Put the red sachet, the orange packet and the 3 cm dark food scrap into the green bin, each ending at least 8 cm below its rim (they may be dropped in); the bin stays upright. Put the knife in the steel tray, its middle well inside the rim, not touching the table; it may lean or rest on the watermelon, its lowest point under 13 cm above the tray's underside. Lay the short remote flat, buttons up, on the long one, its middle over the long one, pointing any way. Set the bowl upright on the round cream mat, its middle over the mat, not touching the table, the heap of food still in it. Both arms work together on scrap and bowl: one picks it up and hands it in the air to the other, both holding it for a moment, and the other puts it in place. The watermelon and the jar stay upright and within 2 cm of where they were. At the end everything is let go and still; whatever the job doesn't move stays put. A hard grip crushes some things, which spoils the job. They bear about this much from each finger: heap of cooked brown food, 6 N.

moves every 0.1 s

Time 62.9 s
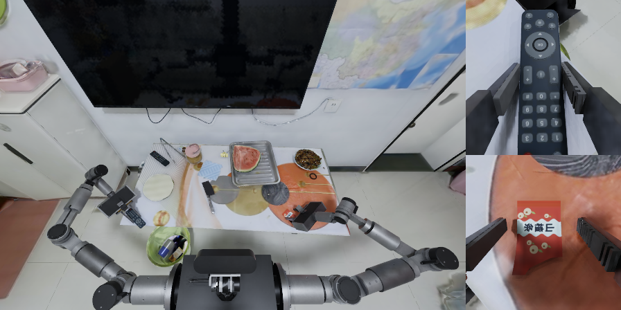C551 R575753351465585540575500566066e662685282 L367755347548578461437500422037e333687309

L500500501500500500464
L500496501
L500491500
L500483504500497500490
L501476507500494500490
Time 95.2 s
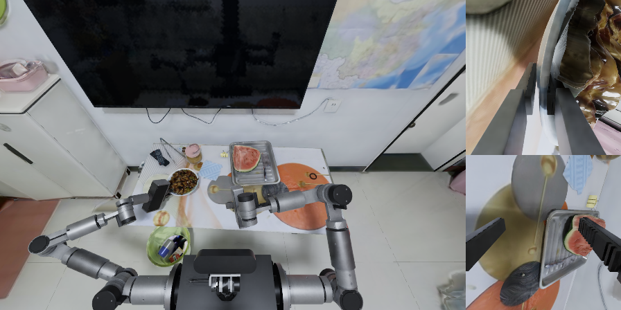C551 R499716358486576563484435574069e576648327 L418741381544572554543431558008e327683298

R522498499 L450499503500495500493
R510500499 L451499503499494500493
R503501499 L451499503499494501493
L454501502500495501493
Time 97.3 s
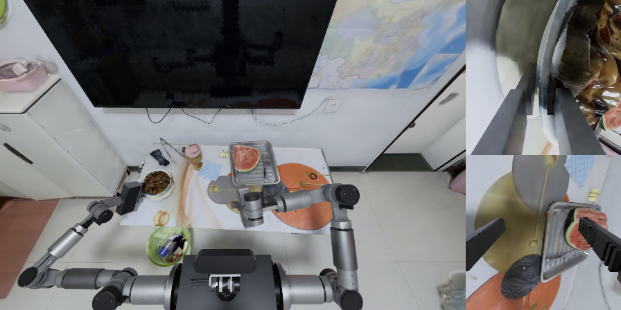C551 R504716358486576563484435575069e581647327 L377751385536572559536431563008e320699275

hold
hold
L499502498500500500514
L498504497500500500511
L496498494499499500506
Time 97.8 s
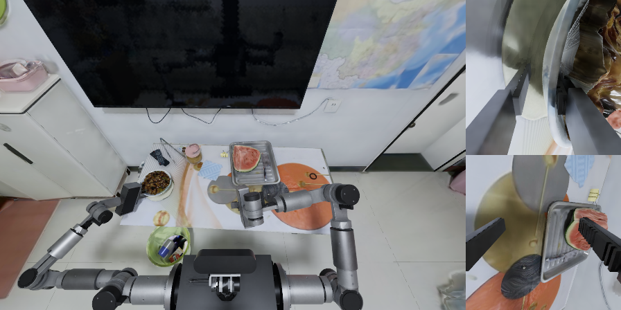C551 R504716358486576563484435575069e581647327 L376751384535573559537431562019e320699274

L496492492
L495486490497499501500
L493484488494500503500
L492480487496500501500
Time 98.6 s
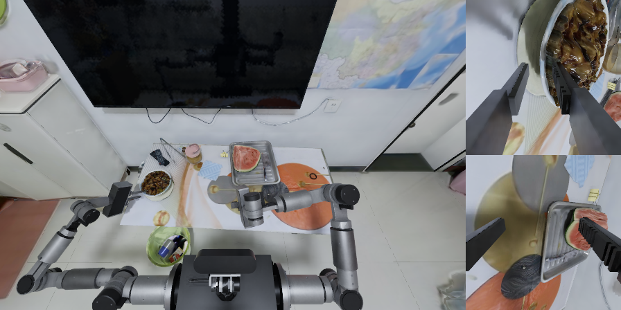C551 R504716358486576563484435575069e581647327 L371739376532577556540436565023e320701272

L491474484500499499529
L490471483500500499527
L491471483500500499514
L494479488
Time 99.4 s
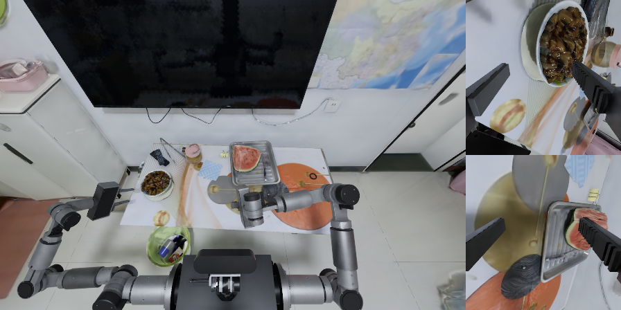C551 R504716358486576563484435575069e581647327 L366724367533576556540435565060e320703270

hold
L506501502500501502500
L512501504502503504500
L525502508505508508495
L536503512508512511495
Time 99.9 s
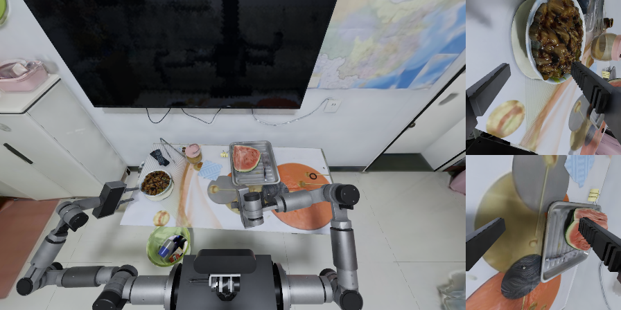C551 R504716358486576563484435575069e581647327 L373724370531576558550436558058e320699273

L548504516510515515495
L555504519511517518500
L558505519512519519500
L558505519512519519500
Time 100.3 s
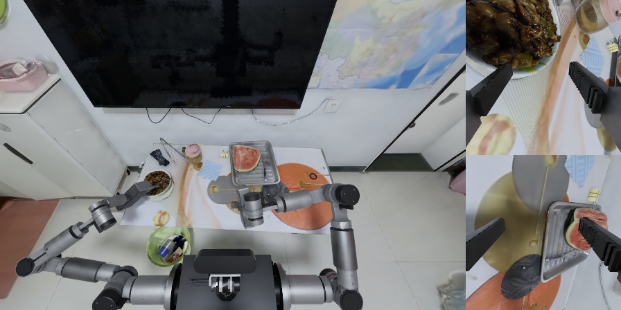C551 R504716358486576563484435575069e581647327 L396725378527573563578445530054e323687286

L558506519511519518500
L557506520511518518500
L555510521511517517500
L555514523510517516500
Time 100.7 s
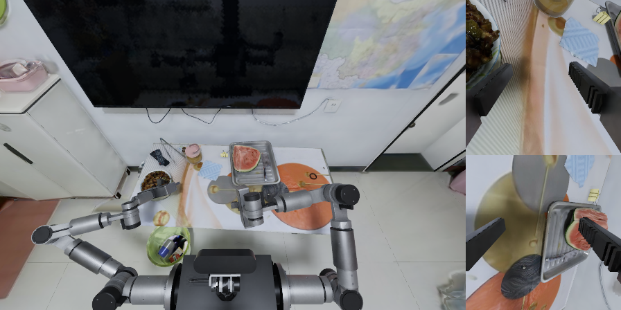C551 R504716358486576563484435575069e581647327 L418728385526569568593462502054e332675304

L553519524509515515500
L552521526509514514500
L551523526508513513500
L551524526508513513500
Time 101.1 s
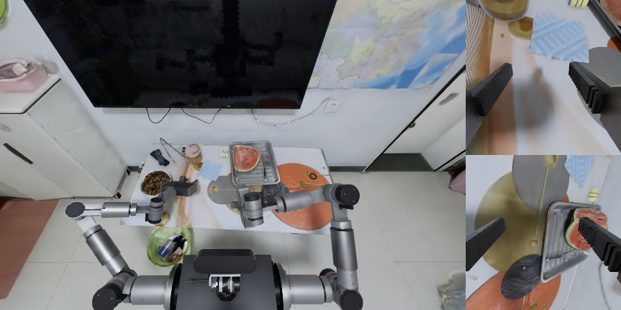C551 R504716358486576563484435575069e581647327 L442737397527564572596486476054e353672326

L547525524507511511500
L543525522505509509500
L532522517503506505500
L525520514502504503500
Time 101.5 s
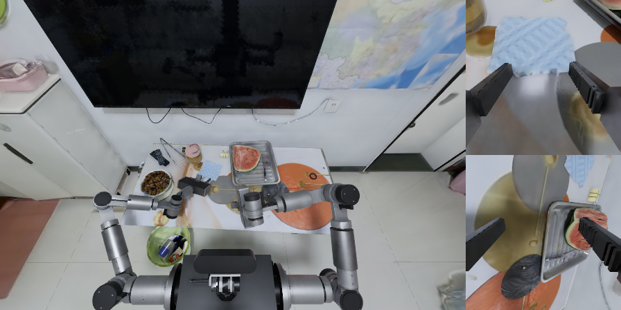C551 R504716358486576563484435575069e581647327 L457745405528562573594498465054e369675336

L514515509
L508510504
L504504502
L501502500
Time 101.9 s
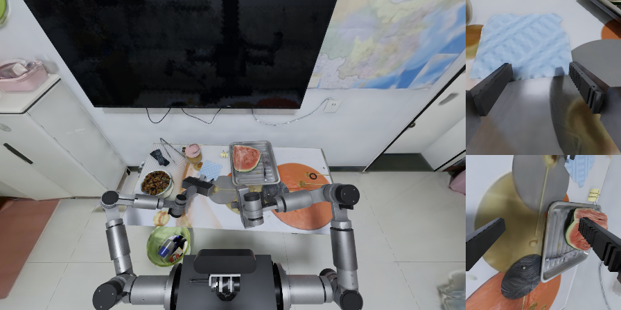C551 R504716358486576563484435575069e581647327 L461750408529562573593500464054e373678339

hold
hold
L499504501500497499500
L498508502500494499500
L498512501500495500500
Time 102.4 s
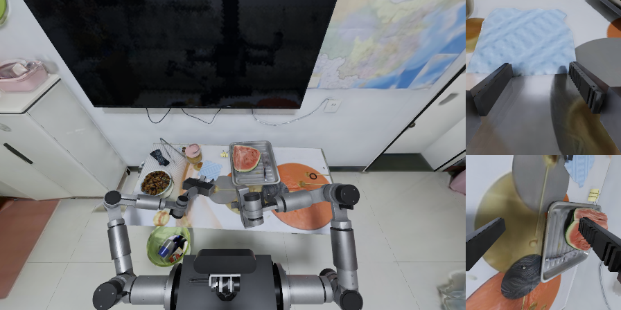C551 R504716358486576563484435575069e581647327 L461752408526561575595499468054e375679340

L499513500500496500500
L499510500
L500507500
L499503502
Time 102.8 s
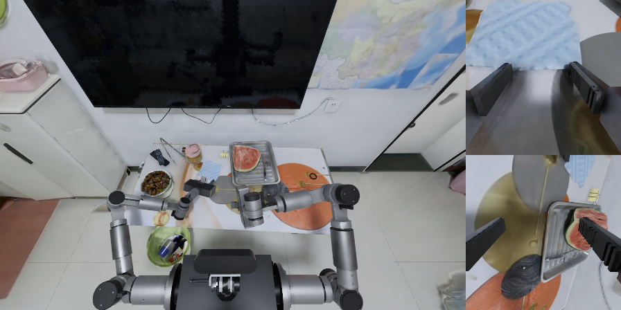C551 R504716358486576563484435575069e581647327 L461755409524561576595499470054e377682341

L499501504499501500500
L499501507500502500500
L498501510500503500500
L498501511500503500500
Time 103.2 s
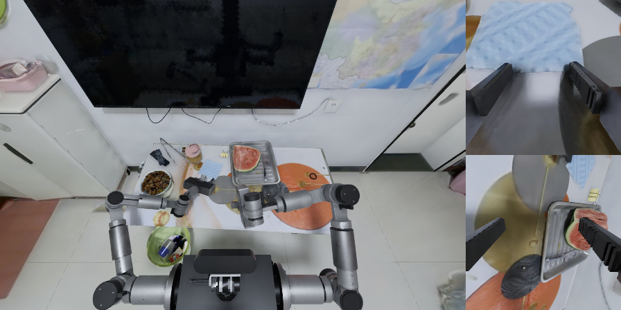C551 R504716358486576563484435575069e581647327 L461755412526561575594500467054e375682340

L497500511500503500500
L498501508
L499500506499501499500
L499499501
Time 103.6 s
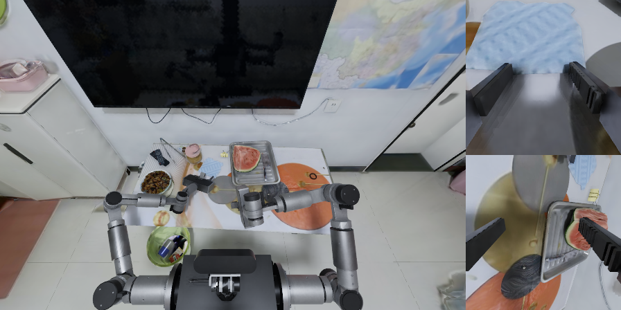C551 R504716358486576563484435575069e581647327 L460755415529561574593499464054e374681340

L498497496
L496487489
L495477485
L494470483
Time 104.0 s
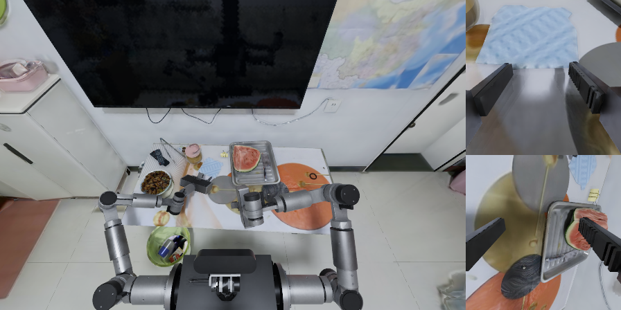C551 R504716358486576563484435575069e581647327 L458751412529562573593499464054e371678338

L494464481
L495470486
L497481491
L498491496
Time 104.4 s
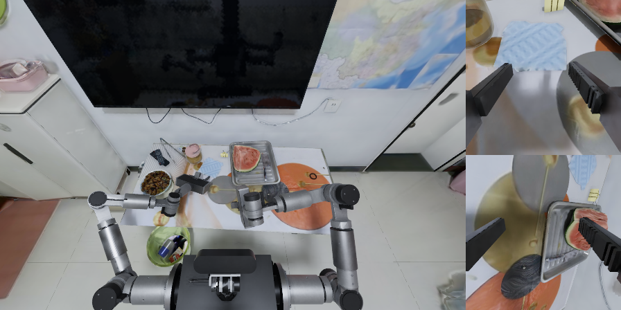C551 R504716358486576563484435575069e581647327 L456739405529562573593499464054e368669334

L499497499
hold
hold
hold
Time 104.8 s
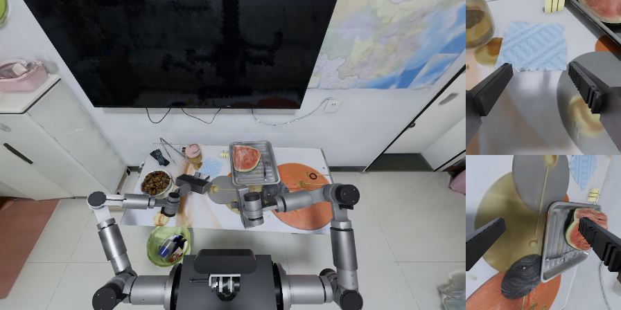C551 R504716358486576563484435575069e581647327 L456738405529562573593499464054e368668334

hold
hold
hold
hold
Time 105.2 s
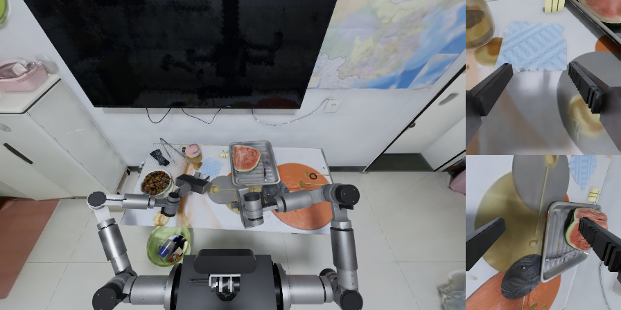C551 R504716358486576563484435575069e581647327 L456738405529562573593499465054e368668334

hold
hold
hold
hold
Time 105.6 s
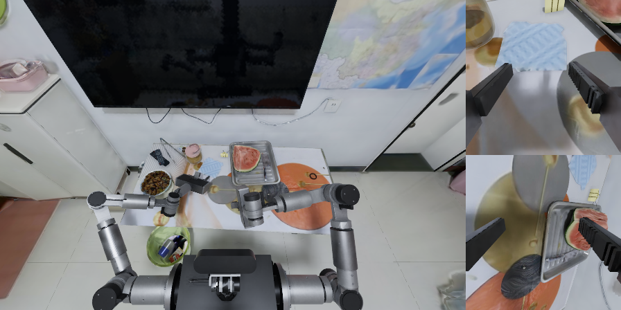C551 R504716358486576563484435575069e581647327 L456738405529562573593499465054e368668334

done
